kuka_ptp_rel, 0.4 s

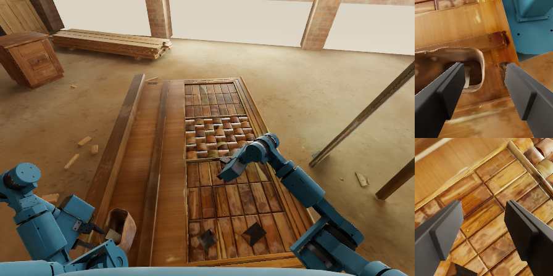R joints 140 -103 52 62 31 -79 164, 584 -68 207, 26 43 -87, 85 -52 0, 43. L joints -108 -108 65 -121 -6 145 111, 311 362 204, -7 -50 -87, -99 13 0, 43. Torso joints 29. Base. Camera 60 1 891, 74 0 -68, 0 -100 1

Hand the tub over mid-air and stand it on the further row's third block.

R: PTP_REL {A1 -0.07, A2 -1.66, A3 3.10, A4 -0.61, A5 -2.50, A6 -0.72, A7 -1.80}
R: GRIP(40.8)
L: PTP_REL {A1 -0.04, A2 0.00, A3 0.00, A4 0.04, A5 -0.17, A6 0.03, A7 -0.10}
L: GRIP(41.5)
